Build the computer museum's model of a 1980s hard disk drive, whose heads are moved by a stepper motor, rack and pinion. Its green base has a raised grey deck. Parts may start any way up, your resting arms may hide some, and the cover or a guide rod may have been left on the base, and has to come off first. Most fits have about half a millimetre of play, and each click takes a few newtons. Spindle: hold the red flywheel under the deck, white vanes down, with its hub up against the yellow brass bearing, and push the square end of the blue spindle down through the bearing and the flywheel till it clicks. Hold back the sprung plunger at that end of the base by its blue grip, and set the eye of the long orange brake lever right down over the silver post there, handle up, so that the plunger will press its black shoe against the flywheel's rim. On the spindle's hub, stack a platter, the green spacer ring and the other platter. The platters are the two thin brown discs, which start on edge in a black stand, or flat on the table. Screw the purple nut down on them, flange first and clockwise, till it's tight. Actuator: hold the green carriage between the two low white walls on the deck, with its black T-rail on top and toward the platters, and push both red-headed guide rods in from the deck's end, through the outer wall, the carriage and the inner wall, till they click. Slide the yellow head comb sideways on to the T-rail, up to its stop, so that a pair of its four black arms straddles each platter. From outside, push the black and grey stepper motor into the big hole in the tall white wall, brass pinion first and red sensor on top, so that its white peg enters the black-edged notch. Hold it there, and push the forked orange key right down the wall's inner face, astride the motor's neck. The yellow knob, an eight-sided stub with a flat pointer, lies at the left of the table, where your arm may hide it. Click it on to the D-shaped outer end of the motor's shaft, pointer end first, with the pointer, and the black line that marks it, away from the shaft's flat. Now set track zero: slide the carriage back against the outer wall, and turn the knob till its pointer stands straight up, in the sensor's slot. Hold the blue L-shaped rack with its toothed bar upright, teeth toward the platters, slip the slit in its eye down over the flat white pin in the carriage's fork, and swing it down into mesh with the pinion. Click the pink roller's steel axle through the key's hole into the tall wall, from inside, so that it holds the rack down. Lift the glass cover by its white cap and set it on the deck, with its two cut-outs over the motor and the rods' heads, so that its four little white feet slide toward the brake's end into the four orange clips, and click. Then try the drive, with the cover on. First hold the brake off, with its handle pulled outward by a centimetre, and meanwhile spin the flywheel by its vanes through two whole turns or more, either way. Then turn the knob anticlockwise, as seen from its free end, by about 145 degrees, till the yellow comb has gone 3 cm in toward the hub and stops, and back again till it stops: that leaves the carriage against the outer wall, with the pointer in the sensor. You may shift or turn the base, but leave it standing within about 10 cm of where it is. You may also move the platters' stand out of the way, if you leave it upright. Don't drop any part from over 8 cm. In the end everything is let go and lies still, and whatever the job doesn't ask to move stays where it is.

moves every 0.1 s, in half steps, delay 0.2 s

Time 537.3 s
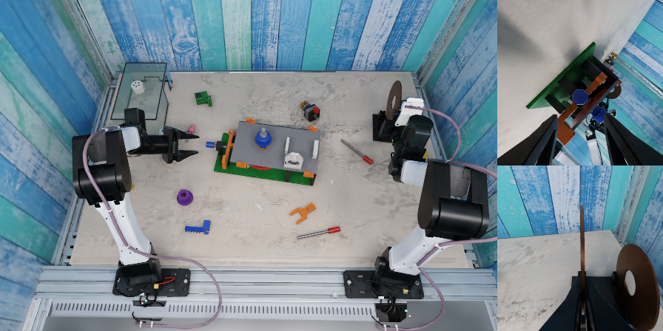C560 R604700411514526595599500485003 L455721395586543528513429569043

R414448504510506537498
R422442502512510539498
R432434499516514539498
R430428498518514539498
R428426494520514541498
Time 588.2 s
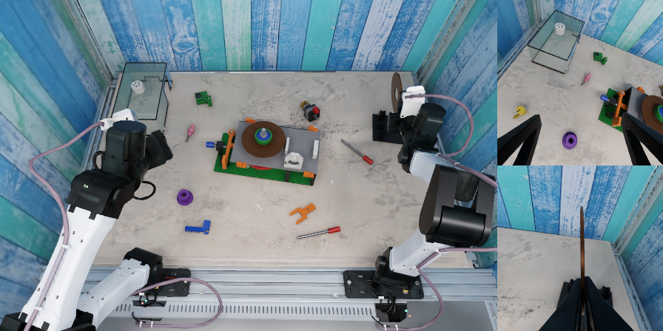C560 R604695413508529595598480498003 L436667361493558581593475526076

R431414509516494455498 L496506500
R430412506516494455498 L496506498
R432412505518494457498 L496506498
R428412500518494457498 L494506498
R430412496518496457498 L496500498
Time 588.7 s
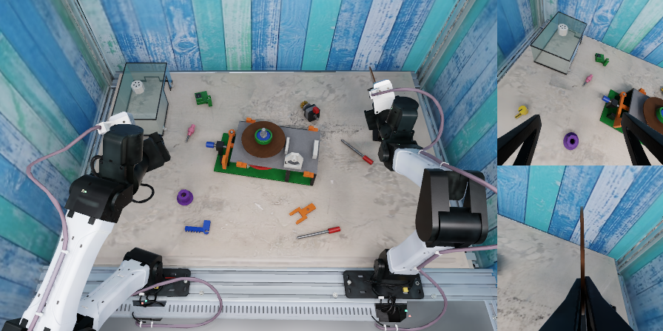C560 R587691416505526596590457507003 L435667360492557582593475527076

R428410492518496457498 L496498498
R429408488520496459498
R429408484520496461498
R431410480520496461498
R455418484520500471498
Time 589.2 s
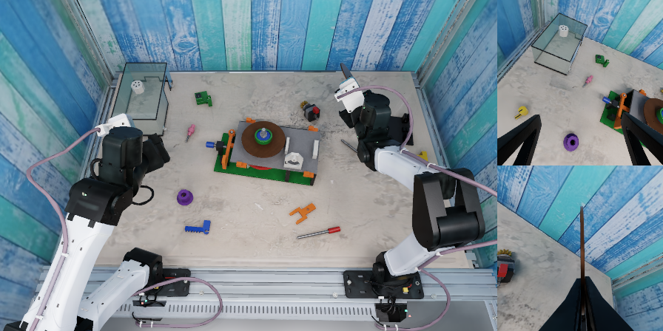C560 R569686416502523597576437513003 L434667360492556583593474527076

R457416480520500471498
R453416476520502471498
R437410471522498469498
R447412473521498475498
R453412470519500475498
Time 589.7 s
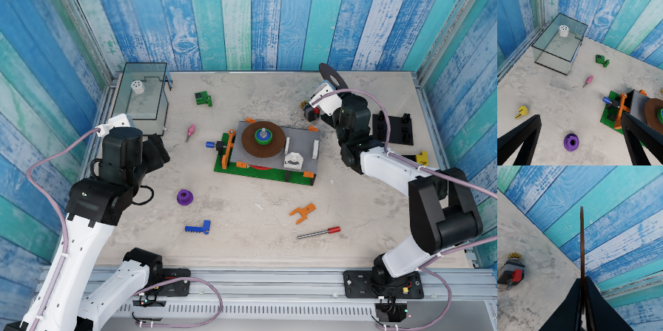C560 R555683414500520598562423516003 L434667360491556582593474527076

R456412468521502475498
R444408461521500473498
R454416466519500479498
R460414462519502477498
R462414456519504475498
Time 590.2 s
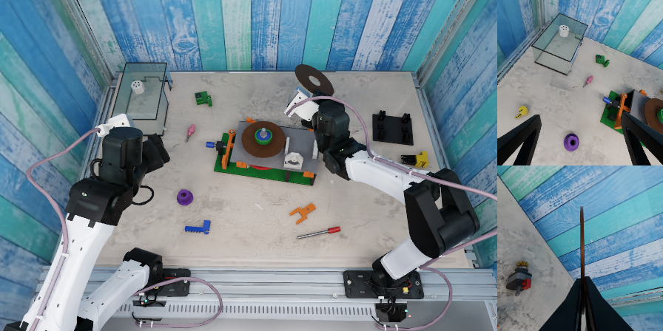C560 R540678409496516599546413516003 L434667360491556582593474527076

R453414448522502471498
R464420456519502479498
R468428456523506479498
R468432452529512479498
R468436454531512482498
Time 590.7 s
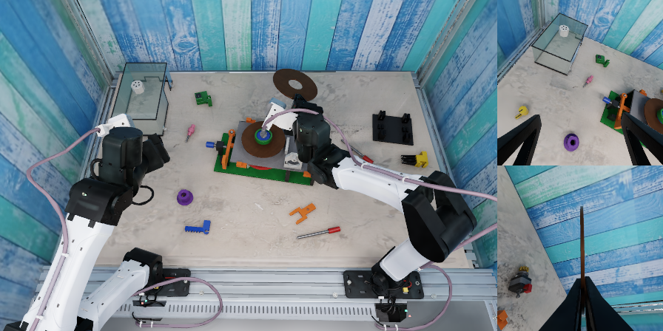C560 R527674401494512599528405514003 L434667360491556582593474527076

R460468452525508485498
R466508458517506485498
R466540460511506483498
R476538467509504486498
R476534463509502488498
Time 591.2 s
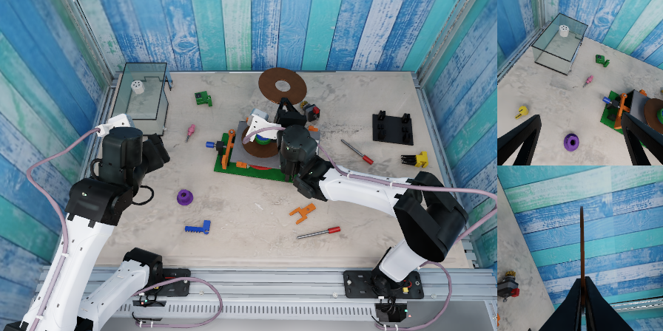C560 R517670393495501600517402502003 L434667360491556582593474527076

R480532459509502490498
R476534457507500490498
R474548457505498490498
R480552459505498490498
R488558469504500494498
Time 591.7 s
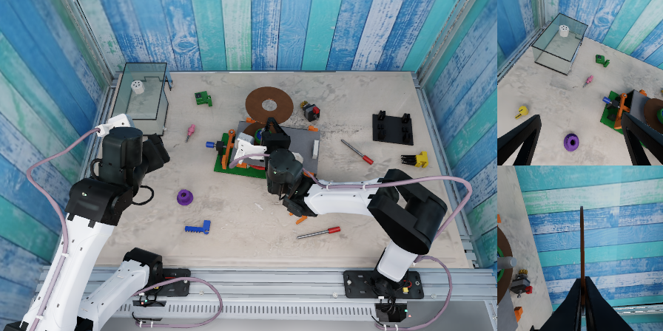C560 R509681386492500600507400500003 L434667360491556582593474527076

R493558478
R503554486504502500498
R509546490
R509530490
R508522492
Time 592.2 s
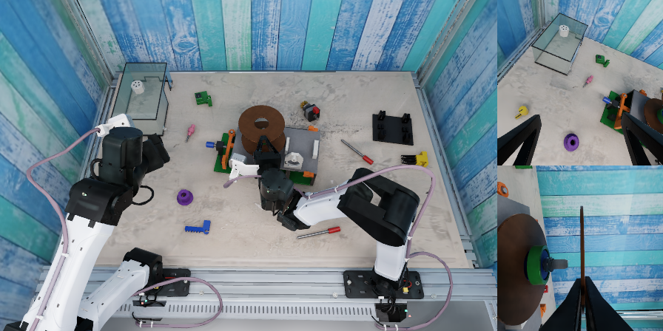C560 R505694382490501600502400501003 L434667360491556582593474527076

R508518492504500502498
R508522492
R508520492
R506518492500500498498
R506516492500500496498
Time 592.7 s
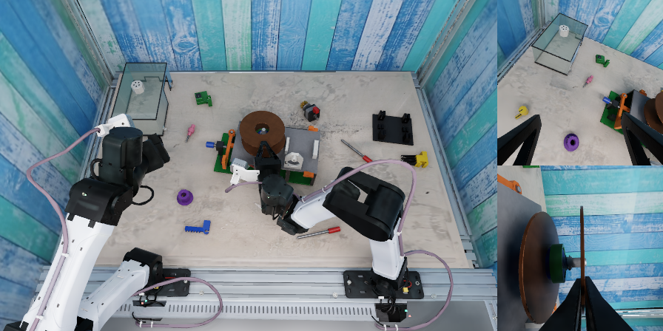C560 R505700381491500600503400500003 L434667360491556582593474527076

R506518492
R506522492498500494498
R506522492498500494498
R506514492
R506510492
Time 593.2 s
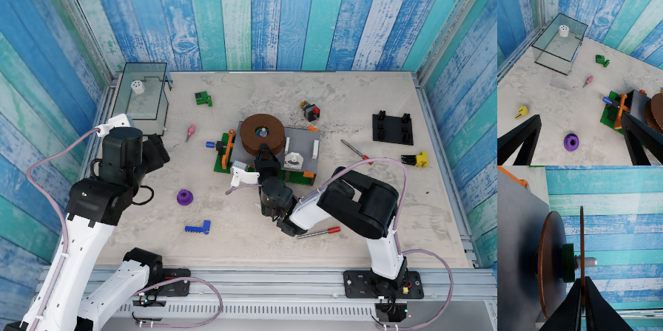C560 R505703381491500600502400501003 L434667360491556582593474527076

R506506492
R508506492
R506506492
R506506492
R504502494
R502500496
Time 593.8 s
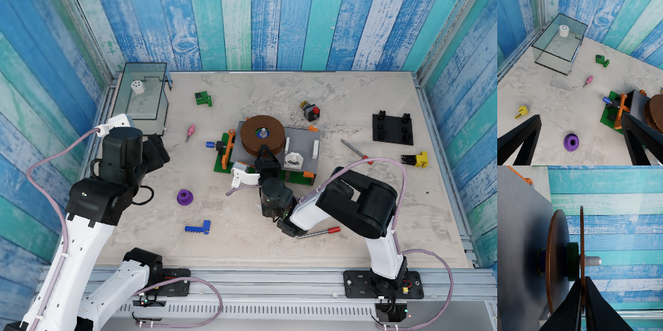C560 R506704381491501600500400501003 L434667360491556582593474527076

hold
hold
hold
hold
R502500498
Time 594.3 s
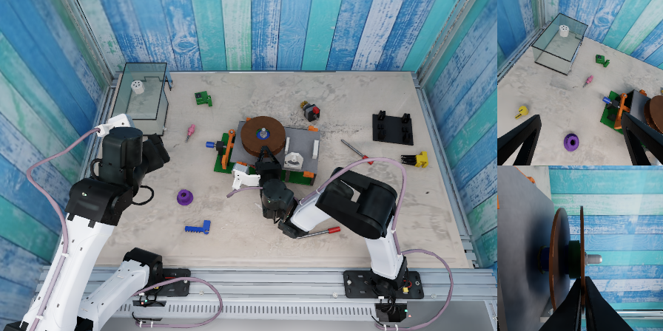C560 R506704381490501600500400501003 L434667360491556582593474527076

R502498496502502504498
R502500496
R500502496
R502504498
R500504500
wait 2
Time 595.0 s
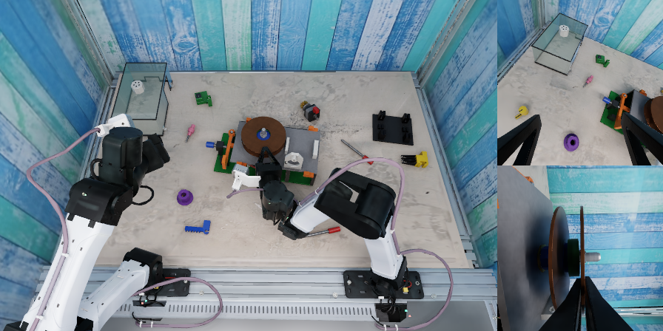C560 R506704380491500600501400500003 L434667360491556582593474527076

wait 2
R500502500498500498498
R500500502
R500498502
R500500502498500500498
R500504502
R500508502
R500514502
R500514502
R500512502
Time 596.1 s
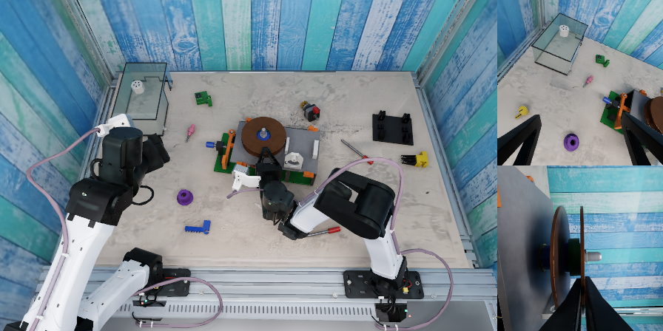C560 R506704380491500600501400500003 L434667360491556582593474527076

R500512502
R500512502
R500512502
R500512502
R500512502
R500510500
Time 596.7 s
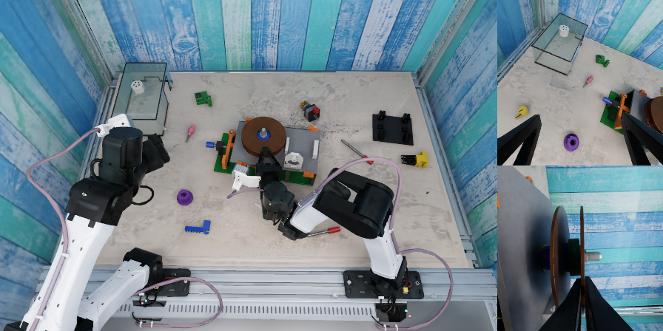C560 R506705380491499600502400500003 L434667360491556582593474527076

hold
hold
hold
hold
hold
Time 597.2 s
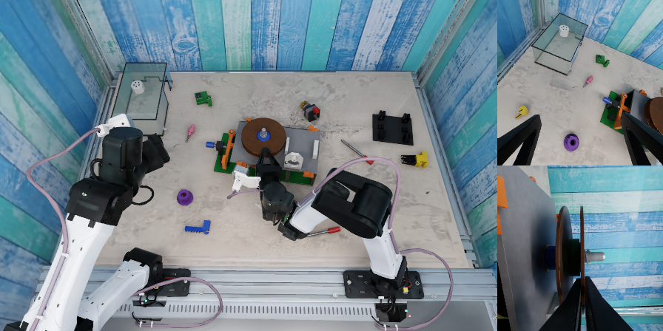C560 R506706380491500600502400500003 L434667360491556582593474527076

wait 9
R500510498496500494498
R500514498497500490498
R498514500496500492498
R496512502496500492498
R498512504496500492498
R502512504498500494498
R504512500
R504512496498500494498
R500514494498498494498
R498516494496498494498
R500516498498500494498
R500516500498498494498
R500508500500498498498
R500504500
R500506500
R500506498
R500506498
R500506498
R500506500
R500506500
R500506498
R500506498
R500506498
R500504500
R500504498
R500504498
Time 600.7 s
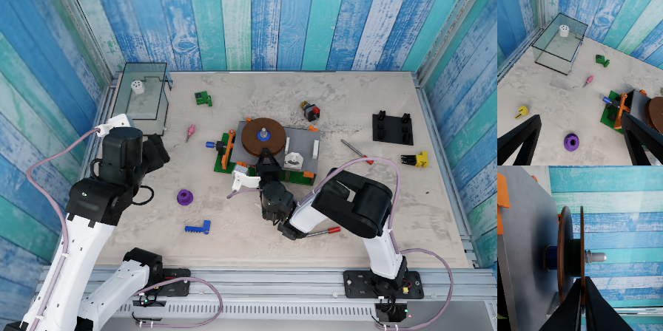C560 R506706380492500600501400501003 L434667360491556582593474527076

R500504498
R500504500500500500514
R500504500500500500510
R500502500500500502507
R498494502
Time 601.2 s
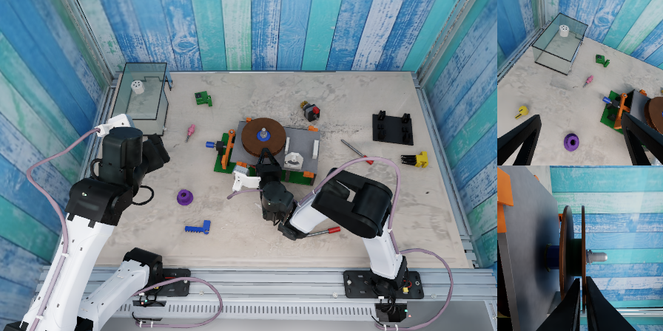C560 R506707380491501600500400501010 L434667360491556582593474527076

R498494502
R496492502
R496492502
R498490502502500504506
R498486502504500504506
R498488502
R496490500
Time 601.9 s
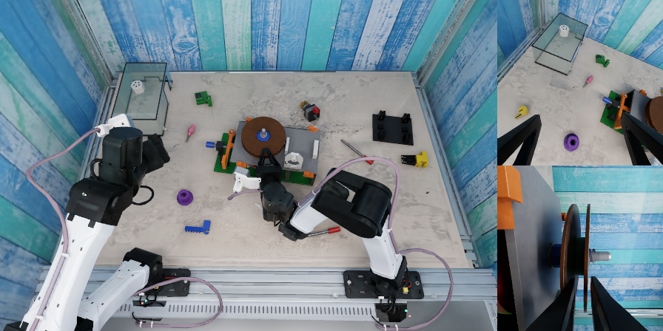C560 R507707380491501600500400501016 L434667360491556582593474527076

R500490496
R502488492502502502500
R505488482
R507488474
R507488472502504504500
R509486474502504502500
R509486478
R509486476
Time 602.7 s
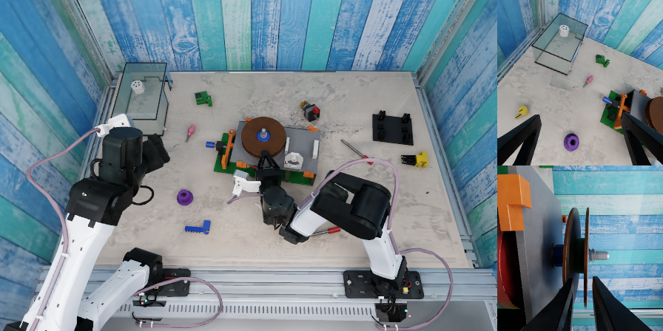C560 R506707377490501599500400501018 L434667360491556582593474527076

R509486476
R509486476502502502500
R511482485
R510474493504506506500
R508470496504506506500
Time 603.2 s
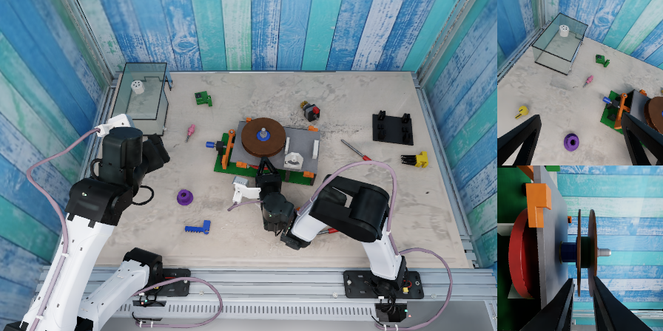C560 R506709373489502599498400502018 L434668360491556582593474527076

R508468496504506506500
R506468496506506508500
R506466496506506508500
R506466496505504510500
R506466498505504510500
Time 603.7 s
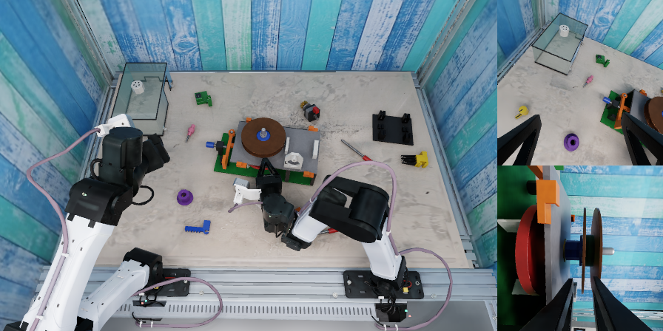C560 R506710373489503599496400503018 L434668360491556582593474527076

R504472500506502508500
R502486500
R500496500
hold
hold
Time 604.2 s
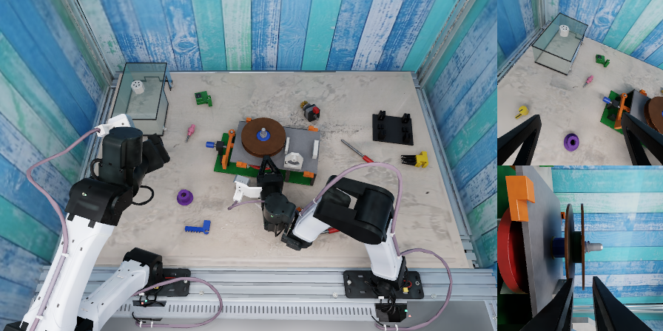C560 R507706373491500600500400500018 L434668360491556582593474527076

hold
R498504500
R498506500
R498506500
R498506500
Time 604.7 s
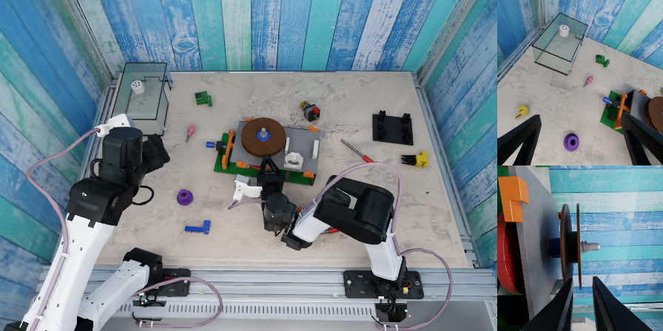C560 R507705373491499600501400499018 L434668360491556582593474527076

R498506500
R498504500
R498506500
R498504500
R500504500
R500504500
R500504500
R506502502491504486500 L508522506492496498500
R512498507485508471500 L517542513484490493500
R519470521484512469500 L525568515476484493500
R526438537487514477500 L531588516468480492500
R526422547491516484500 L529594512468476494500
R535420552493516488500 L526588503472472497476
R542424548493516490500 L524586497476470501476
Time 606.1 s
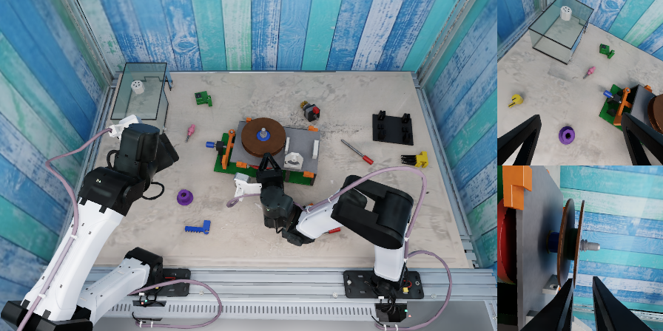C560 R508702374494507600488401506018 L438676362490565575590474535076

R544420542492514492500 L520584491478468503486
R532432534494510494500 L510566493484472503500
R540434536494510496500 L509568486486472509500
R550442541494512496500 L511570481487470513500
R564436547494516496500 L517582477485470519500
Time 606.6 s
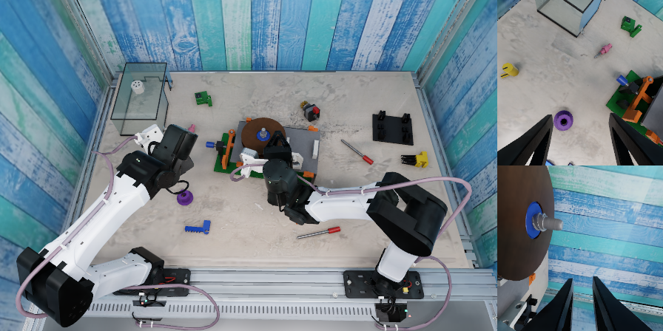C560 R515689382504510599484402510018 L445692363481576562583479551053

R548438539496512500500 L505568478489474517500
R550438533496510500500 L499558476495474522500
R556440533494510498500 L498554470501474526500
R572436538494514498500 L502564466500474532500
R558440531496512500500 L494552470500478530500
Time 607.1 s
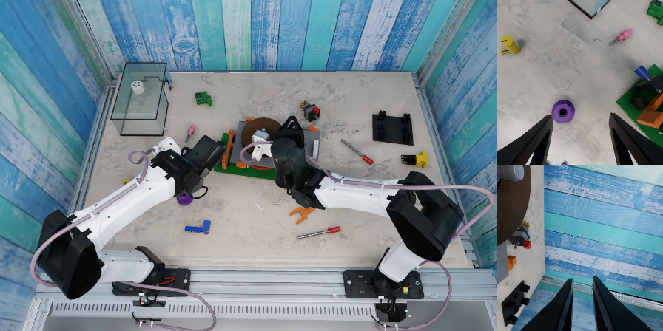C560 R526683389514513598481403516018 L450704360469579553576487563053

R559442523496510500500 L485544471508480530500
R563444519494510498500 L485540471514484533500
R579436522492514498500 L486548467516486539500
R563438517496512500500 L483536475512488535500
R566438509496512502500 L473528487513492527500
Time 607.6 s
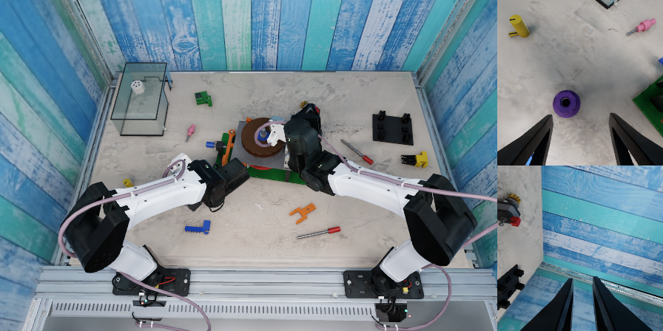C560 R538677395524517595479405523018 L454716356455573551570494571053

R570444504494512500500 L466524498511494523500
R586438506492514500500 L466534502509498522500
R570440504496512502500 L478530507507500518500
R568440495496512502500 L484516505505502514500
R571444490494512502500 L488502505505502512500
